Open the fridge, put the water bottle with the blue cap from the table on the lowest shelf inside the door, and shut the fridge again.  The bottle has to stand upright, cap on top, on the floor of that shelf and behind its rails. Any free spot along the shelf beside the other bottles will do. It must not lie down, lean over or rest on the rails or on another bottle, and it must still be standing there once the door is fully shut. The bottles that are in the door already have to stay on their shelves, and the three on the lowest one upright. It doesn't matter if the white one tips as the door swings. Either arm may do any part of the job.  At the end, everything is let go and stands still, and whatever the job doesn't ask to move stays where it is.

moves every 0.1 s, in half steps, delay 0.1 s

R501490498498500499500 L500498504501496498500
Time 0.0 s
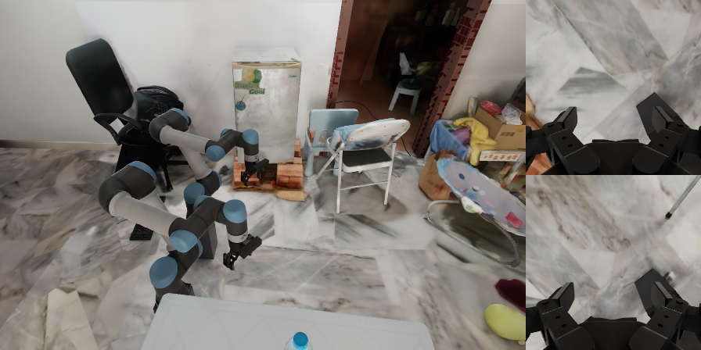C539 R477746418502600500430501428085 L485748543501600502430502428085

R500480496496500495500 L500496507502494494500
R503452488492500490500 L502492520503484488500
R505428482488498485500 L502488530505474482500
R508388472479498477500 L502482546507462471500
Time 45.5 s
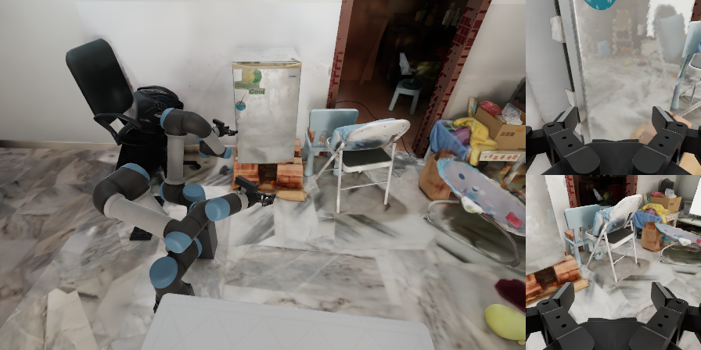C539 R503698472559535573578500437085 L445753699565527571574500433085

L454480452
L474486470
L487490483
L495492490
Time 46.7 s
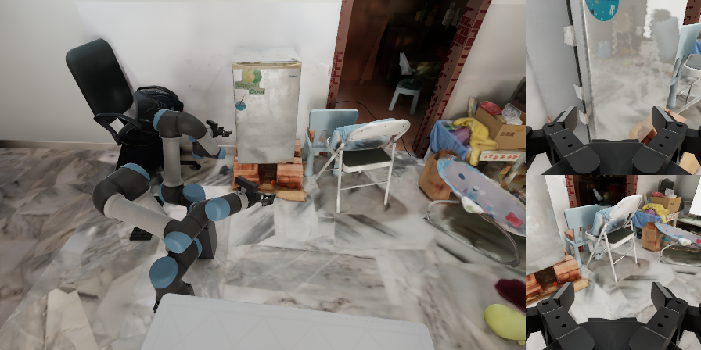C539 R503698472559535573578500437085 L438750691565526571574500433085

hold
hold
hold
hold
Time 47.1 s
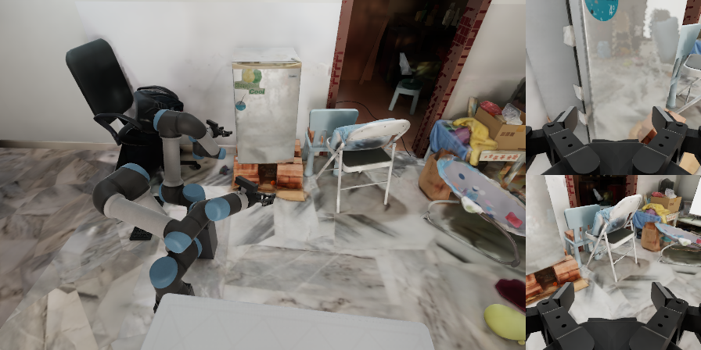C539 R503698472559535573578500437085 L438750691565526571574500433085

hold
hold
hold
hold
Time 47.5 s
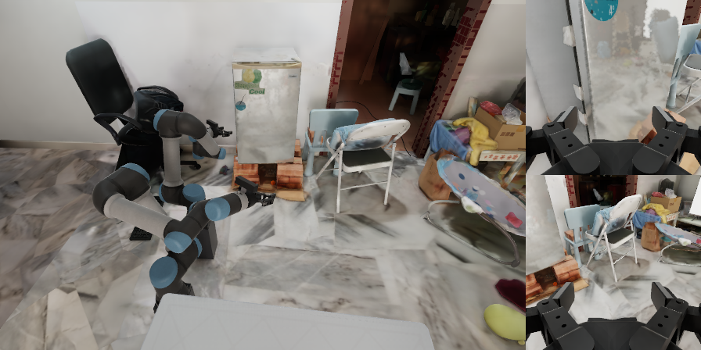C539 R503698472559535573578500437085 L438750691565526571574500433085

hold
hold
hold
hold
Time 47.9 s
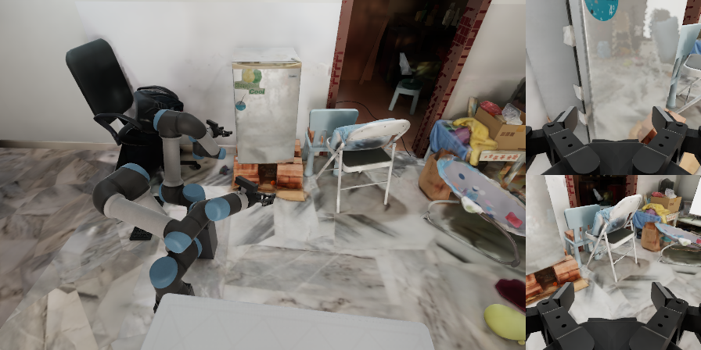C539 R503698472559535573578500437085 L438750691565526571574500433085

done
